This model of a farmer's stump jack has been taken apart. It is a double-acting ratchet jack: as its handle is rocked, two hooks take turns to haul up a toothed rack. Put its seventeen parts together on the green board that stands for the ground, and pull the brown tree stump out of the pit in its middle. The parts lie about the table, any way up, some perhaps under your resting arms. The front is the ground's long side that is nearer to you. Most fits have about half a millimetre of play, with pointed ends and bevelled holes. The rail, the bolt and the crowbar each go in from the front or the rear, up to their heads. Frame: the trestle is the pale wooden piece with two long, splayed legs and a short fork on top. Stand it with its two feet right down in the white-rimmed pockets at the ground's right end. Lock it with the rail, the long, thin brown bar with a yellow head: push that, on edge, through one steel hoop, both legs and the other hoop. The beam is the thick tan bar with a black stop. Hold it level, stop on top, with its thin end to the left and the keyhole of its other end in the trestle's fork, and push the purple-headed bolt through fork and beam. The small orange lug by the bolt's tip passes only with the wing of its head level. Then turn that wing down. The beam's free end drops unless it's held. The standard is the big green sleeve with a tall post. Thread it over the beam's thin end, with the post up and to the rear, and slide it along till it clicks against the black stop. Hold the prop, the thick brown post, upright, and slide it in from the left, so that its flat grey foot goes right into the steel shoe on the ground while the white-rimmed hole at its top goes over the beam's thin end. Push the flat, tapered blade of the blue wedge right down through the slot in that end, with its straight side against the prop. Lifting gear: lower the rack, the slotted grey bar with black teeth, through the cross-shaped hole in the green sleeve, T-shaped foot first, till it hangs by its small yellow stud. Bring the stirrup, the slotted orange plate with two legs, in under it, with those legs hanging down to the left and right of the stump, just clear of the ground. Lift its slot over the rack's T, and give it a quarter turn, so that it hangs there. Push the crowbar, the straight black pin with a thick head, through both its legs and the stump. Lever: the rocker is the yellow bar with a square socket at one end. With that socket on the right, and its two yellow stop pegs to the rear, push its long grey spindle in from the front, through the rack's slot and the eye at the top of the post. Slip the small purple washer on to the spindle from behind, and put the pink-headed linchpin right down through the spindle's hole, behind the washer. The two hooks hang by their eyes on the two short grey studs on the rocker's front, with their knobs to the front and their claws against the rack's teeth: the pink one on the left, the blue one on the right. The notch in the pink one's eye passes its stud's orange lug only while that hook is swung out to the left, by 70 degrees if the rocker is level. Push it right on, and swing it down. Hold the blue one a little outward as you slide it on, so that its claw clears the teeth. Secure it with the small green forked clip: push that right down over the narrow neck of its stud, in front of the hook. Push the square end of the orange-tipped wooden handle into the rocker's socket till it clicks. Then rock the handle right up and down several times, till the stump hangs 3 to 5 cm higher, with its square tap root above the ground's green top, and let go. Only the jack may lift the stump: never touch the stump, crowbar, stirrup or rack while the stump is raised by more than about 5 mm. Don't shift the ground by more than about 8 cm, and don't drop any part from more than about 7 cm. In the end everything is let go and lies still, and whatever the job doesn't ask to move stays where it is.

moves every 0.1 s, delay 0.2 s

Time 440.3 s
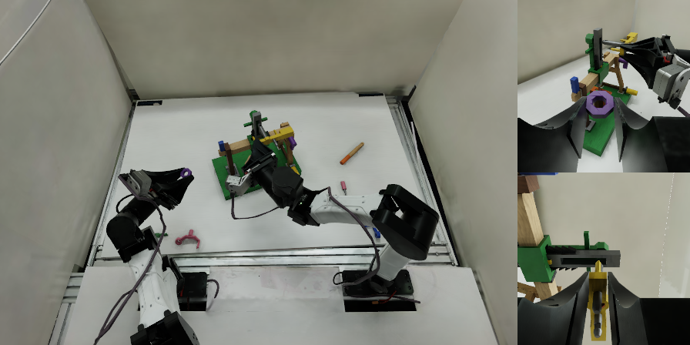C558 R490670382439500579501400501018 L449661355568478570571499430028

L495493506
L496496505
L497499503
L498499502
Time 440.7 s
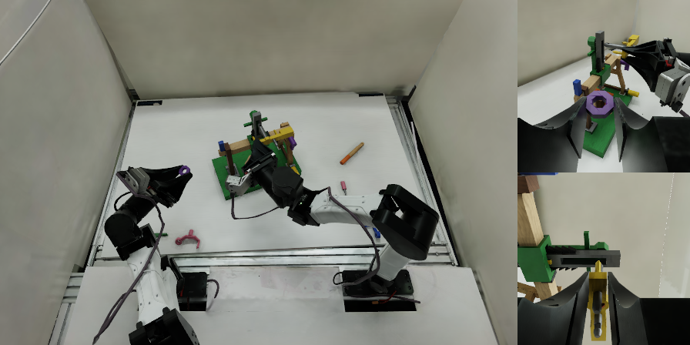C558 R490670382439500579501400501018 L448659356568478570571499430028

L498498502
L498499501
L498499501
hold
hold
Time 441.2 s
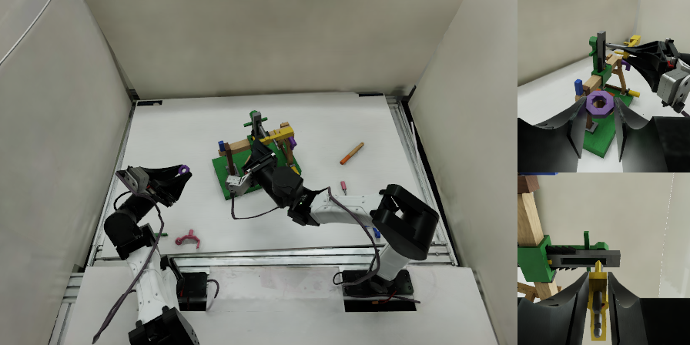C558 R490670382439500579501400501018 L447659356567478570572499431028

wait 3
R499498501
R498498502
R498498502
R498499502
R498501501
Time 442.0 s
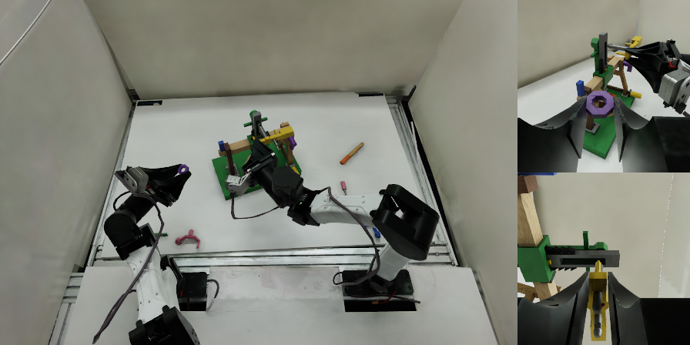C558 R489669382439499579502400500018 L447658356567477571572499431028

R498502501
R498502501
R499502501
R499503501
R499503501
R499503501
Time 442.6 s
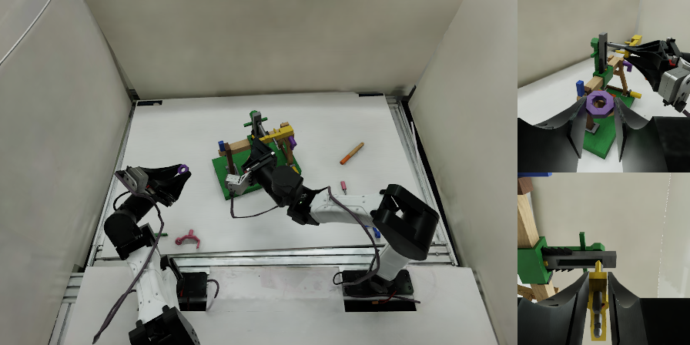C558 R489669383439499579502400500018 L447658356567477571572499431028

R499503501
R499503501
R500503501
R500503501
R500504501
R499504501
R499504501
R499504501
R499504501
R499503501
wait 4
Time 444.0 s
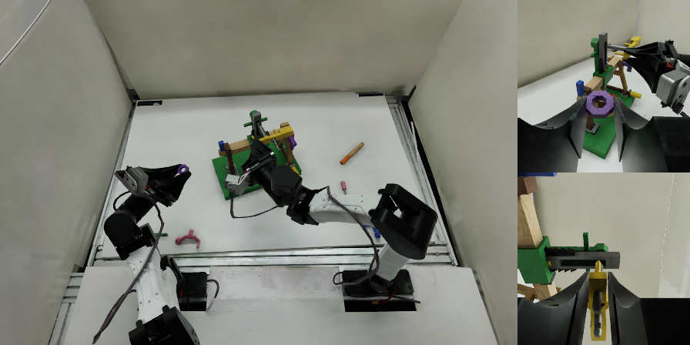C558 R489670383439500579501400501018 L447659356567477571572499431028

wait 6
R500499501
R499499503
R498499504
R497499504
R497498504
R497498504
R498498503
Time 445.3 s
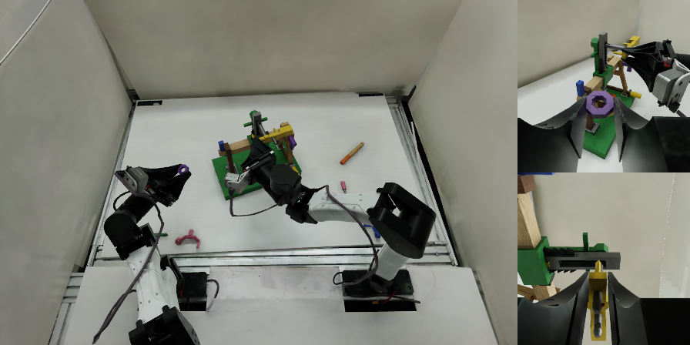C558 R489670384440500580501400501018 L447659356567477571572499431028

hold
hold
hold
hold
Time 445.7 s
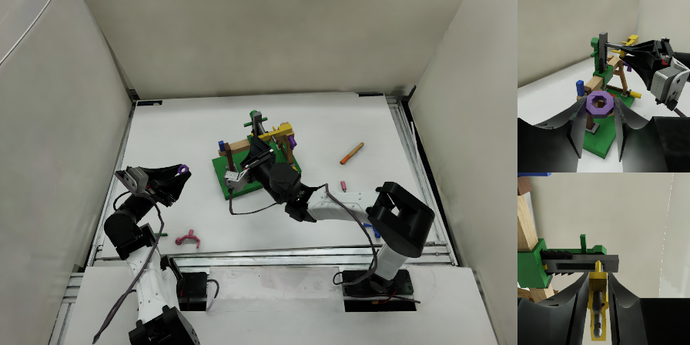C558 R488669385439499579502400500018 L447659356567477571572499431028

R499501501
R498500503
R498501505
R498501506
R498501505
R498501505
R498500504
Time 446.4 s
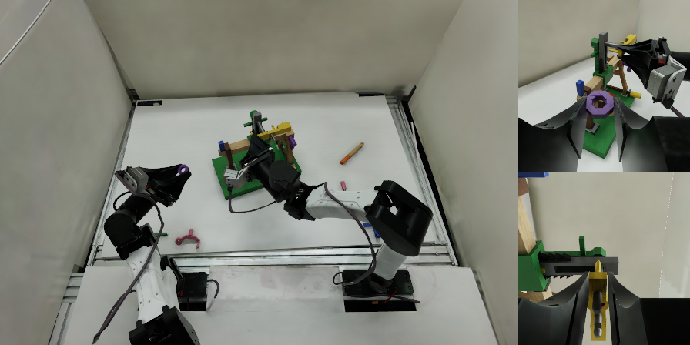C558 R488669387439499579502400500018 L447659356567477571572499431028

R498501504
R498501504
R498501504
R498501504
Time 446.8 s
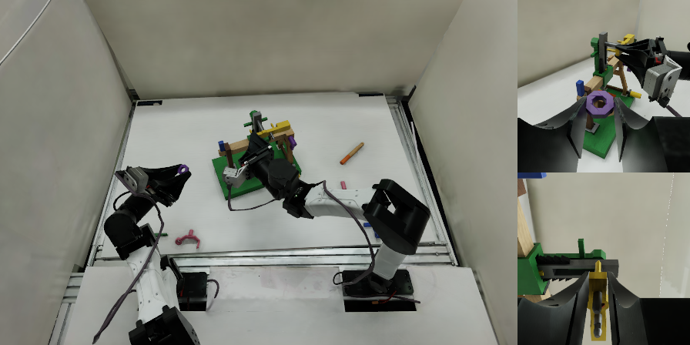C558 R487669388439499579502400500018 L447659356567477571572499431028

R499501504
R499501503
hold
hold
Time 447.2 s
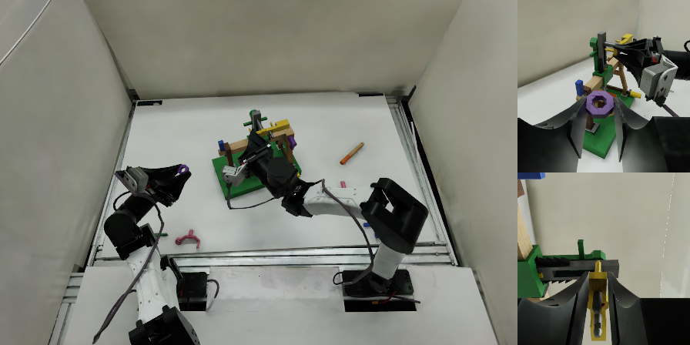C558 R487669389439499579502400500018 L447659356567477571572499431028

hold
hold
R498502505499500499490
R496502509
R495502512498500499490
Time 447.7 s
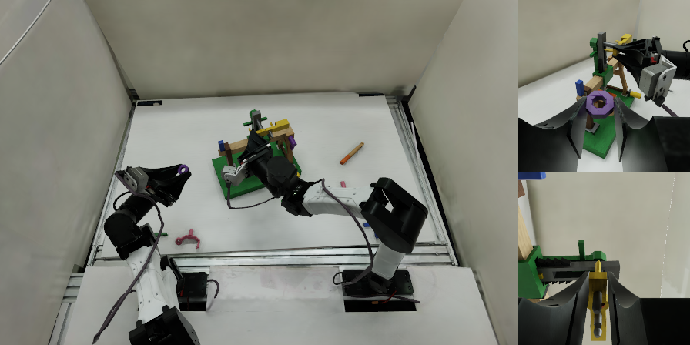C558 R487669390439500579501400501018 L447659356567477571572499431028

R494501513
R495502512497499498490
R495502512497500498490
R496502508
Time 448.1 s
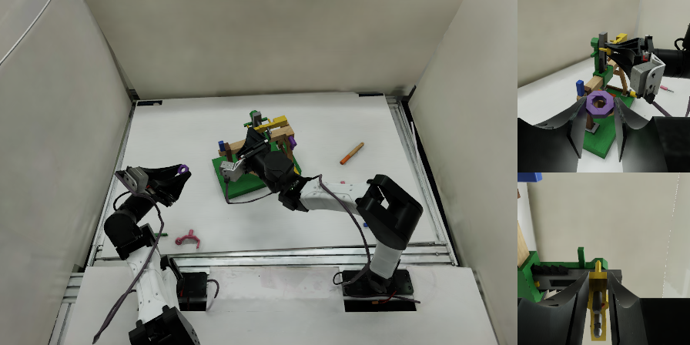C558 R485669394439501579500400502018 L447659356567477571572499431028

R496501507
R497501506
R497500507
R498500505
